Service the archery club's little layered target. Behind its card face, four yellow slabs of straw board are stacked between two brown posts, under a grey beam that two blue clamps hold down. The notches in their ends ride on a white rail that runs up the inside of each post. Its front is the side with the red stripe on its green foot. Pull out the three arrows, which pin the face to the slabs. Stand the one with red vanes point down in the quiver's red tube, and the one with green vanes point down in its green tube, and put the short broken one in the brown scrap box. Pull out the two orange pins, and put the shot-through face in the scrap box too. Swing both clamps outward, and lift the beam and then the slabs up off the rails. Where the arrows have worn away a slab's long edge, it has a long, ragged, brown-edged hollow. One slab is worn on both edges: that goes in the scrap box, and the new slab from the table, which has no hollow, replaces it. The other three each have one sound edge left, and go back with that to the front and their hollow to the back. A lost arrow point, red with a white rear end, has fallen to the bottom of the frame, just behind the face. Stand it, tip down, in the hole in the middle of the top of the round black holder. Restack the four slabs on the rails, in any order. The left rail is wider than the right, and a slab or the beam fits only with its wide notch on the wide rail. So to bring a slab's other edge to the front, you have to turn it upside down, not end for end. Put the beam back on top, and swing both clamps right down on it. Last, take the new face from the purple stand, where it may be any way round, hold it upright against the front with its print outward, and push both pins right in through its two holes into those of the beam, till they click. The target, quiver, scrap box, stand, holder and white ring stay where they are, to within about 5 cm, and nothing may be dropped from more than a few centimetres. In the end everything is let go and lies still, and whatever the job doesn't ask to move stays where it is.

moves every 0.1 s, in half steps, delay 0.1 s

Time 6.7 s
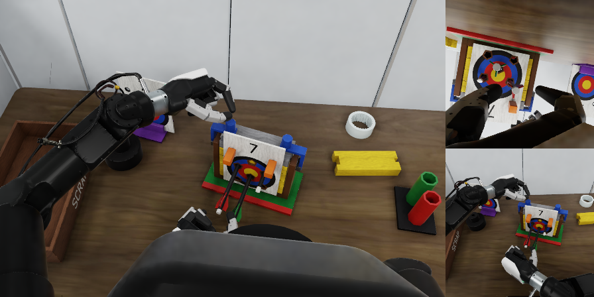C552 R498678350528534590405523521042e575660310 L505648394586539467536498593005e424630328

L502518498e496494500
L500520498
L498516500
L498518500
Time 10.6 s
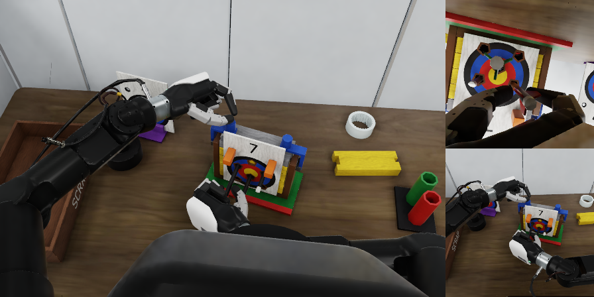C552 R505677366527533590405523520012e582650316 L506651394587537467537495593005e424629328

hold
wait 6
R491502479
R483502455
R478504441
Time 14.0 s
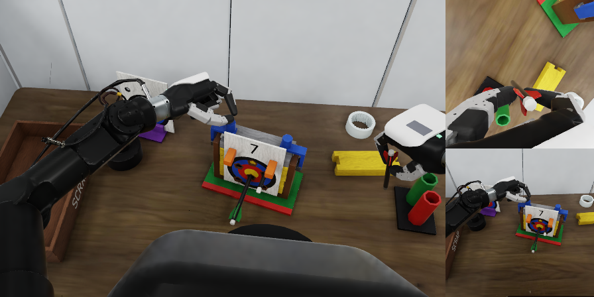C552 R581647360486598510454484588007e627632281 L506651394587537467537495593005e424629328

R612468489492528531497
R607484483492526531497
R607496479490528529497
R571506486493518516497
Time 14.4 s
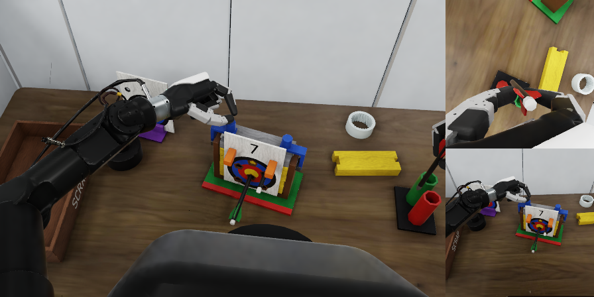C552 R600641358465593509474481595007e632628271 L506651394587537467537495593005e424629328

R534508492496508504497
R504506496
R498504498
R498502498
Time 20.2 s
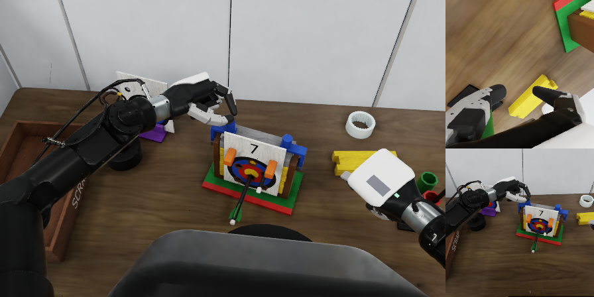C552 R569667355502593537433474570033e621650269 L506651394587537467537495593005e424629328

R382558473515472479500
R384558469515472479500
R382556465517472479500
R384554465517472479500
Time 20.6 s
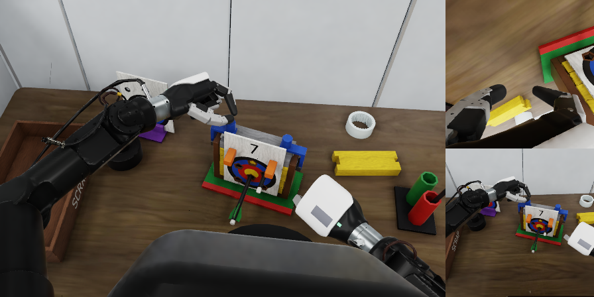C552 R550678353510586550419478554033e611661272 L506651394587537467537495593005e424629328

R381552461517472479500e443538517
R384548463519474477500e443534523
R386540467522476475500
R388528475524476474500
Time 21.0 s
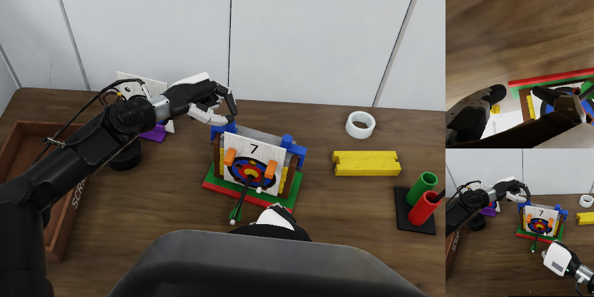C552 R529687347515575565408487536033e601670275 L506651394587537467537495593005e424629328

R405512484525480476500
R422500497527486478500
R441480512531492484500e463500546
R451470521533494484500e469492552
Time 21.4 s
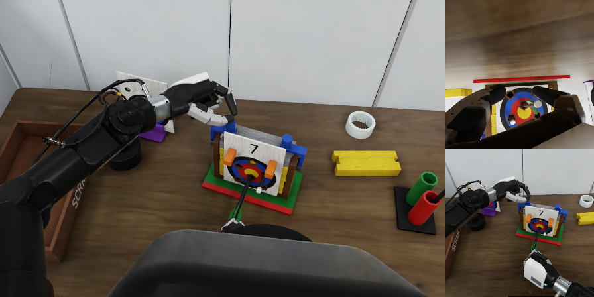C552 R510688344517555582402497522033e589675280 L506651394587537467537495593004e424629328

R473474518521496491500
R491488511508500498500
R500498504
R502500504
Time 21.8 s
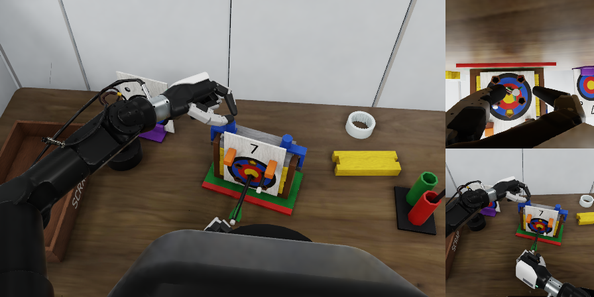C552 R505685346517544588402500518033e585674285 L506651394587537467537495593004e424629328

R504500504
R504498504
R502500504
hold
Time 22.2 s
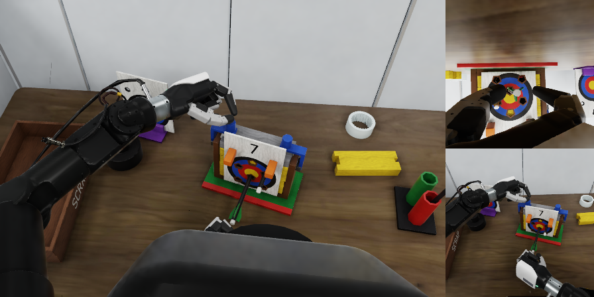C552 R505685347518544588402500519033e585674285 L506651394587537467537495593004e424629328

hold
hold
hold
R510496525500500500506
R519494545500500500506
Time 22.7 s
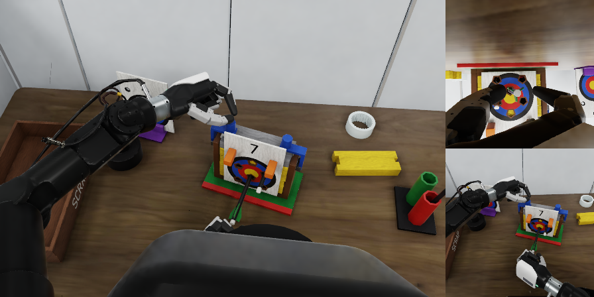C552 R505685347518544588402500520033e585673286 L506651394587537467537495593004e424629328

R519490545502500500505
R521492543
R514496535
R514496533
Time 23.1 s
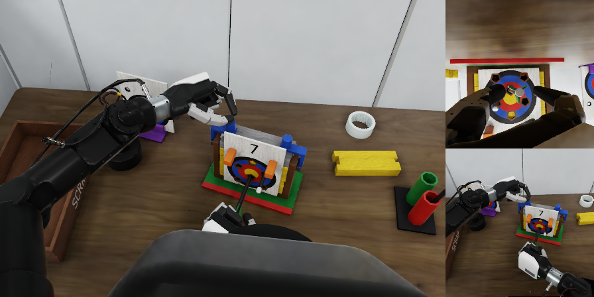C552 R508684355518544588402500520035e587671289 L506651394587537467537495593004e424629328

R514496527e511482521
R509498519e509484517
R507498516
R505502514
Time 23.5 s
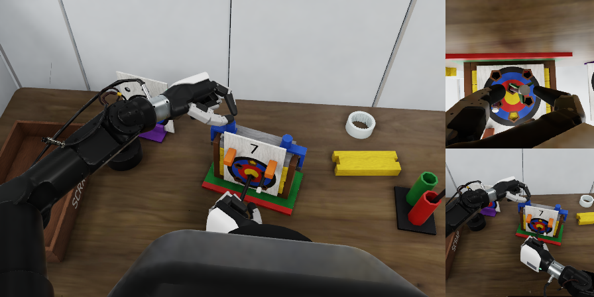C552 R510683360518544588402500521035e588668293 L506651394587537467537495593004e424629328

R505502514
R507500516
R507498516
R505498510
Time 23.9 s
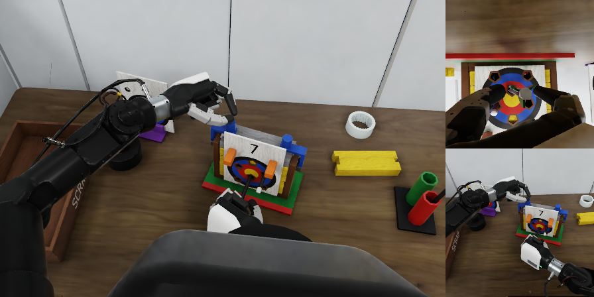C552 R511684362518544588402500520035e588667294 L506651394587537467537495593004e424629328

R502500504
R502500500
hold
R500500500498498500461
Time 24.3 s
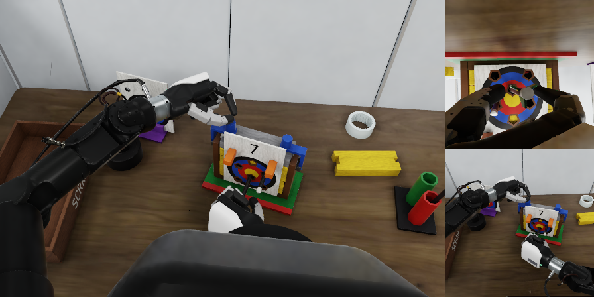C552 R511683363518544588402500520035e589667294 L506651394587537467537495593004e424629328

R500500500498498500461
R500498500500500500488
hold
hold
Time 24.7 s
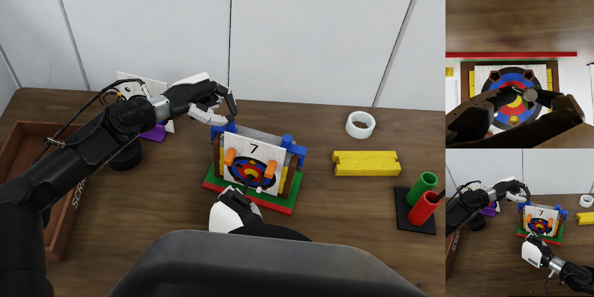C552 R512684363518544588402500520007e589667294 L506651394587537467537495593004e424629328

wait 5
R493502480 L500480496506504504529
R483504459 L500458492510506507529
R479506443 L503458478521514513517
R474506435 L508460469529520516506
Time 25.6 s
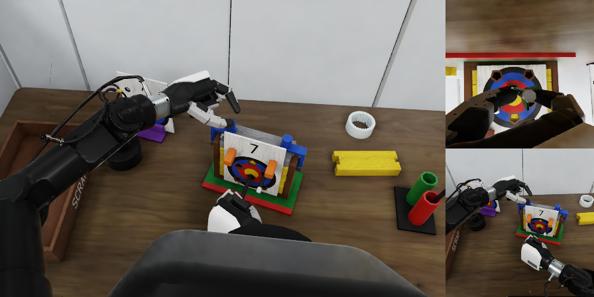C552 R511683359519544588402501521007e588668293 L505650393584542467539495592024e423627328

R476508437496498502497 L512462463535524518500
R480508439492498504497 L515466457535526518500
R501506450481502511497 L515472451537530522500
R518502461471506520497 L515476445540534524500
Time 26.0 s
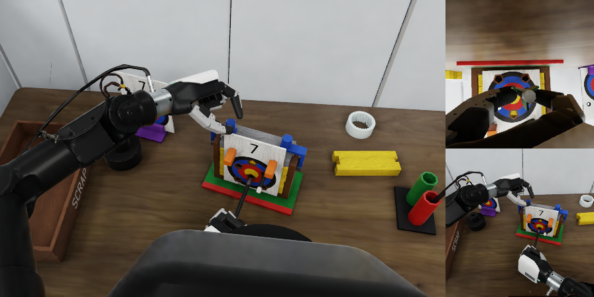C552 R507684349518547586402499521007e587671288 L506648388571561467553484583026e420621328

R543494475469512522497 L518482439544538527500
R563490488471516522497e547484483 L520490435546540531500
R586480499471520524497e563472482 L522498435546542531500
R603472510469524524497 L522502437546542531500
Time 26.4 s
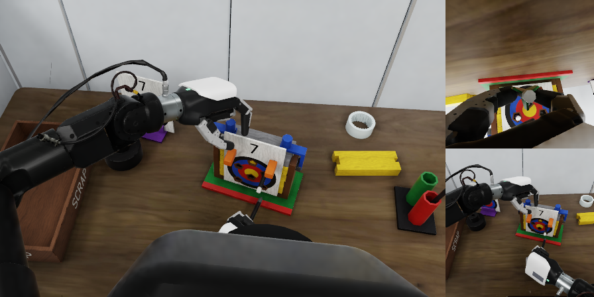C552 R514684343514568572405490528007e593670284 L507649379548584474574478563026e418615329

R616462527473528522497 L520510441544542533500
R618456537477530521497 L523516443544542533500
R615450545479530521497 L523520449544542533500
R615444549481530519497 L523526451544542533500
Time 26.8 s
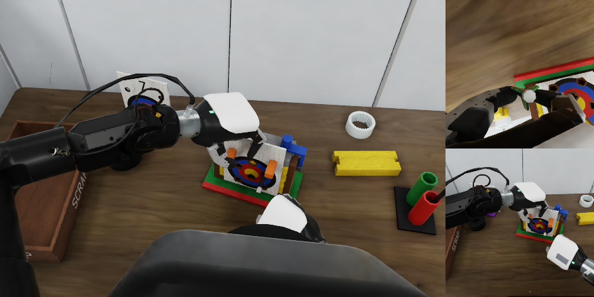C552 R534679346512584552413483547007e606662281 L509653371520598494592483536026e419609331

R613438549485528519497 L525530456544542533500
R613436547485528519497 L528532458544540533500
R613434541485528519497 L528534466544540533500
R613430539485528519497e545442487 L528534470544540531500
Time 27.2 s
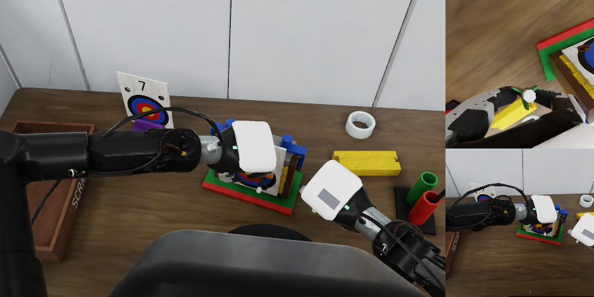C552 R553670353506593536425480563007e618650280 L512660366497597524600500510026e425606333

R612426535487528519497e541444483 L524534474544538531500
R612428531487528517497 L523534477544538529500
R614430527485528519497 L521530479540534528500
R614430525485530521497 L517528481536532526500
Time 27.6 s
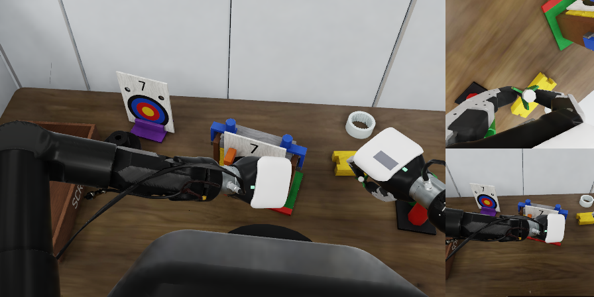C552 R571657358496597524440478577007e625639278 L516667364487582556597522490026e433605336

R616432525483532525497 L513522487533528522500
R616436525484532529497 L509518489529526520500e526510504
R608450529484530531497 L508518494529522518500
R598464530484530535497 L506516496529522518500
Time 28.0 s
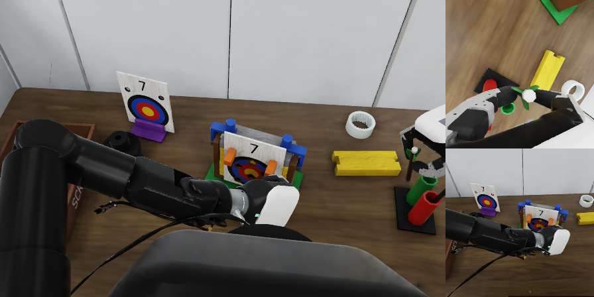C552 R590645362479597514460478589007e630630275 L518671363487563576590540482026e439606337

R578482529484526535497 L504512492515514511500
R564492528486524533497 L503504490504506506500
R554498529488522533497 L506494494
R548502527488520535497 L506492496
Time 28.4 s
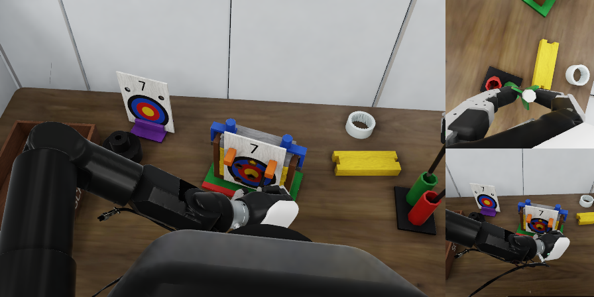C552 R604641367459591510481481596007e631627276 L518674363488555583585549481026e442608338

R529504518493512520497 L508492494
R512502507496504506497 L506492496
L504494496
L502494498
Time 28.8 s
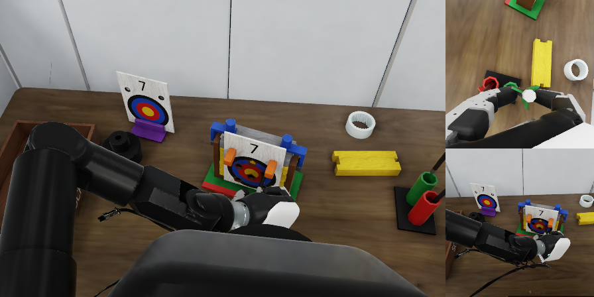C552 R609641369449586510490483598007e630628278 L518674362488555583585549480026e442608338

L502496500
R498504500
hold
hold
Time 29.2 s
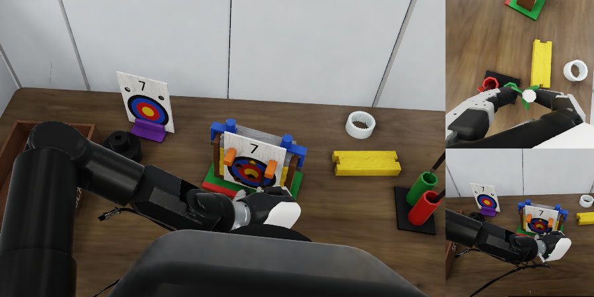C552 R609641369449586510489483598007e630627278 L519674362489555583585548479026e442607338

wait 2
R500516498 L507502524
R500530496 L515502549498500498500
R502540496 L517500555
R502542498 L515498549
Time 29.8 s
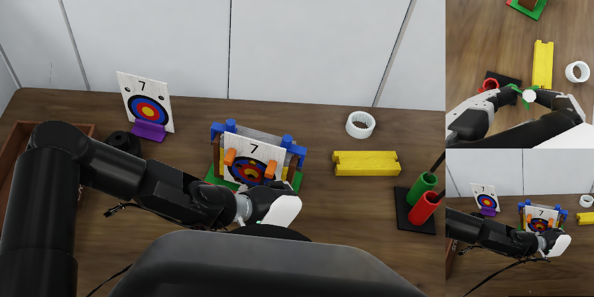C552 R609643369449585509488483598007e630629278 L520674367490555583585548479026e443607338

R502550504496502500497 L511500523
R502552508492502500497 L506500508
R502546508492502500497
R502536508494500500497 L502502496
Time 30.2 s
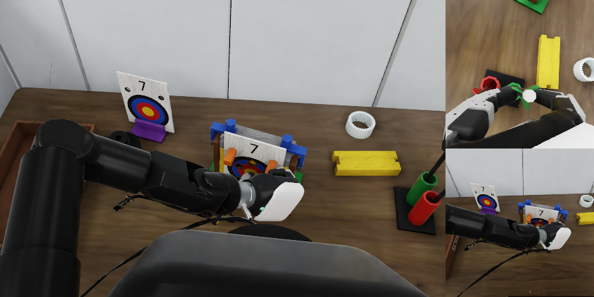C552 R609651370449586507489486598007e628632278 L521673372489555583585548480026e445607338

R502526508496500500497 L502502496
R502522508496500500497 L502502496
R502518506
R500516506498500500497
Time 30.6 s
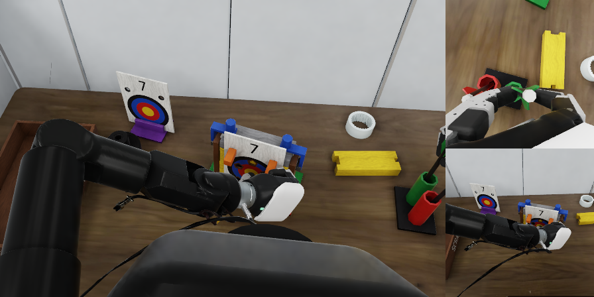C552 R609657371448585503489490599007e627634280 L522674372489555583585548480026e445607338

R502516506496500498497
R502516506
R502514506498502498497
R500508502
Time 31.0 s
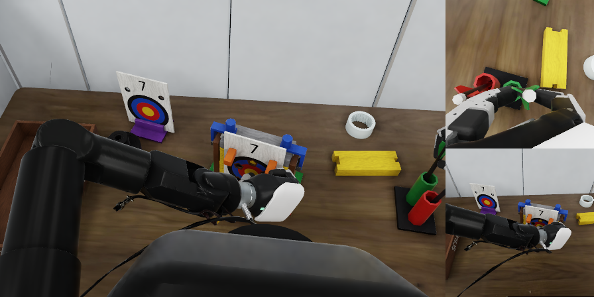C552 R609660372448586501489491599007e626634282 L522674372489555583585548479026e445607338

R500504502
hold
R504502502
hold
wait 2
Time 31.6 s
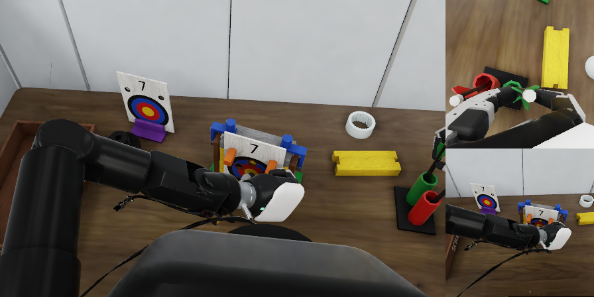C552 R609661372449586501489492599007e626635282 L522674372489555583585548479026e445607338

hold
L500500500500500500471
L500500502500500500471
L500500502500500500493
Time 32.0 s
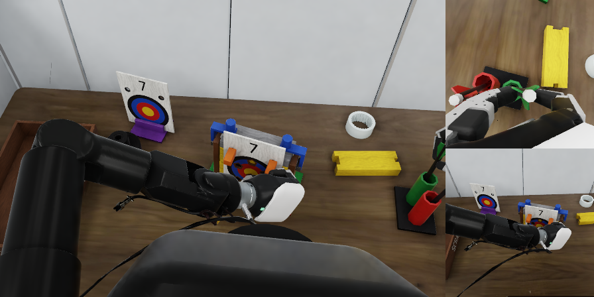C552 R609661372449586501489492599007e626635282 L522674372489555583585548479011e445607338

hold
hold
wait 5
R500500500500500502533 L491500477
R500500500500500502533 L483500455
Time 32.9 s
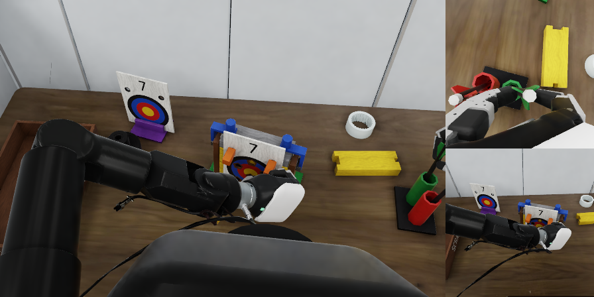C552 R609661372449586501489492599009e626635282 L522674371489555583585548479009e444607338

R500500500500498500521 L480500437
R500498500500498500506 L478502435
R498460502 L471502444496500498496
R498422504 L461502450494498496496
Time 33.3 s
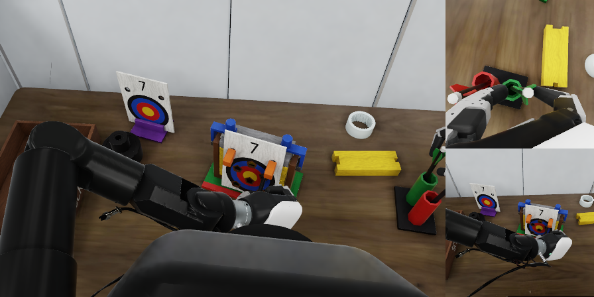C552 R609661372449586501489493599029e626634282 L519673361490556582586547478009e441607337

R490418507505494490500 L428502476488492493496
R481432509513488479500 L402506498481486487496
R458470503514482471500 L377504526483476487496
R444496497514476469500 L366504538485470489496
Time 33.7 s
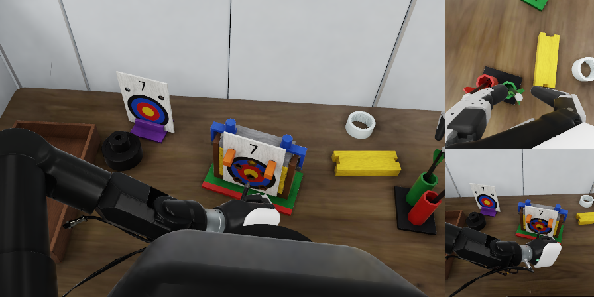C552 R607648373456590503484489598029e627629284 L507674356491564576589539478009e428607334

R425518493516472467500 L364502540487470489496e380500435
R415530491516468467500 L366500540491472489496e388502431
R395544484516462467500 L362502538493470490496
R387552481518460463500 L362502536493470490496
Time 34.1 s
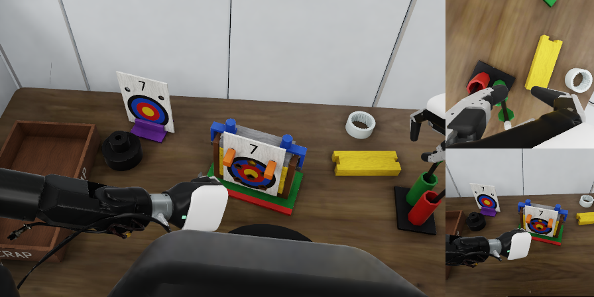C552 R595651373478597508465484592029e626632285 L484673363485571569595530490009e407606323

R378558471520458465500 L362498532495470490496
R376558465520458467500 L362496532498470492496
R377558461518460471500 L361496528498470492496
R379558457518460471500 L361494524498472492496e441496425
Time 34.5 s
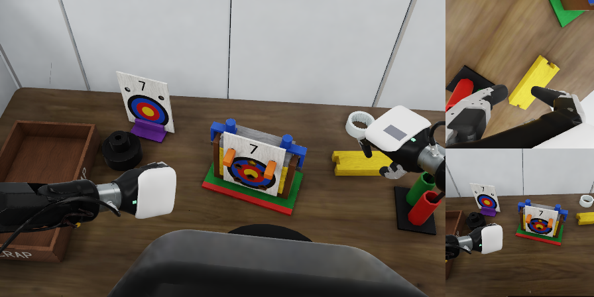C552 R575661370501598520439484578029e622639286 L460673368479575563597523505009e393603311

R379554455520460473500 L359494521500470492496e445498425
R377552449522460473500 L359496517499470490496
R375544450522460475500 L358498511502470492496
R371538452523460477500 L358496509504470494496
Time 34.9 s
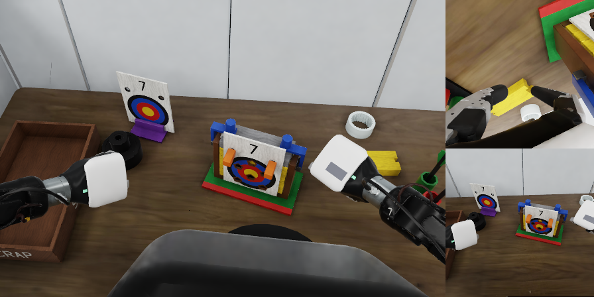C552 R555670364515591539420488558029e615648288 L436671372475577559596515522009e385602299

R370520468527464478500 L358498505504470494496
R367506480531466480500e437528546 L360502503502470492496
R368492496533470482500e429518558 L364518498501470490496e479518455
R372480508533474484500 L370532496501470490496e484534461
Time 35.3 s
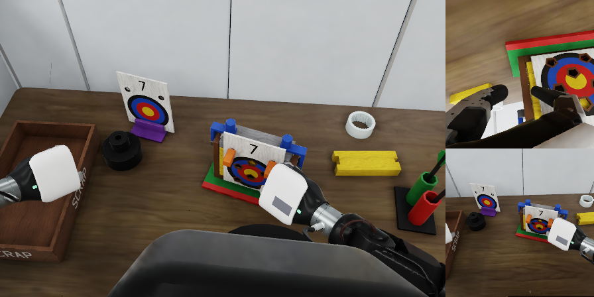C552 R532673360518577561407492537029e604655294 L411670374470577556592507539009e380601290

R381470519533480484500 L415568491500480494496
R391468525533484482500 L459596490498490500496
R402464530535488482500 L497596490
R410462534535492482500e426472567 L507582492
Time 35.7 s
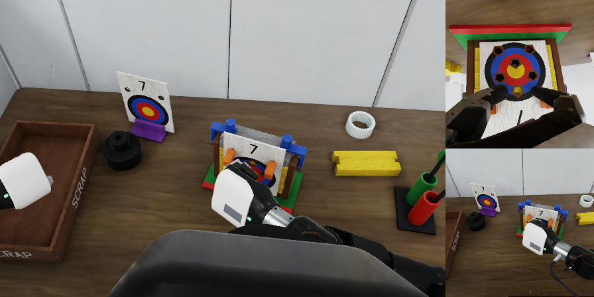C552 R511667364516558580403495523029e590657305 L396680374466577554587504549009e379609287

R445480521519496487500e455472549 L500546496
R477490509508498494500 L496520498e502522496
R500496506 L496504500e498510492
R506500506 L494502500
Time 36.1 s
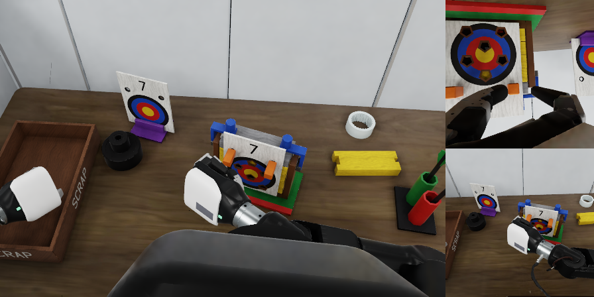C552 R501663366516547587402499519029e582654312 L398689373467578553587504548009e381616288

R506500504 L494504498
R504500504 L494504496
R504500504
hold
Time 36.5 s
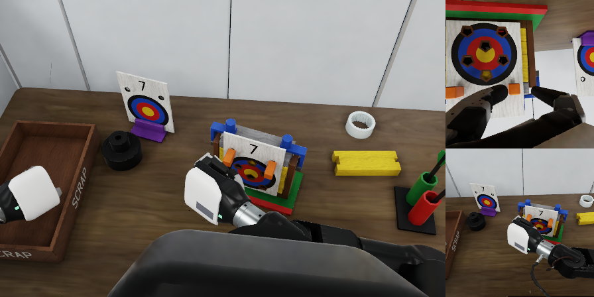C552 R501663367517547587402499520029e582654312 L397688373467578553587504549009e380616288

hold
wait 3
R505500512
R509500521500498500500
R510500525
